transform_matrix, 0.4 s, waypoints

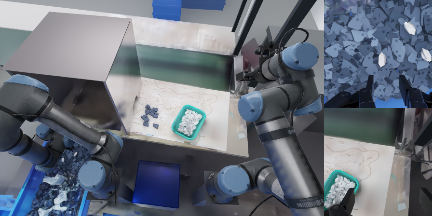R 375 -371 433, 48 -2 -88, -1 -100 1, 88. L 229 627 -126, 0 -1 -100, 35 94 -1, 37. Camera -147 -7 1035, 52 2 -85, 3 -100 0
right matrix: 0.878 -0.006 0.479 0.375 0.001 -1.000 -0.016 -0.371 0.479 0.014 -0.878 0.433; gripper: 0.088
left matrix: -0.937 0.348 -0.001 0.229 0.348 0.937 -0.006 0.627 -0.001 -0.006 -1.000 -0.126; gripper: 0.037

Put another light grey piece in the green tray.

left matrix: -0.924 0.383 0.001 0.220 0.383 0.924 0.003 0.626 0.000 0.003 -1.000 -0.207
